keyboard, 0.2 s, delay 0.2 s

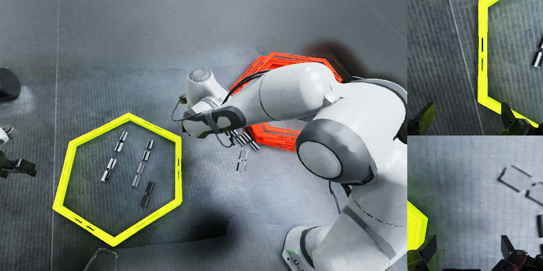R -19 862 463, -2 100 -2, 96 2 28, 88. L -606 720 224, 0 100 0, 100 0 5, 88. Camera 925, 0 89 46, 100 0 0

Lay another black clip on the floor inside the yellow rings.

R> d25 f1 w5 q3 x1
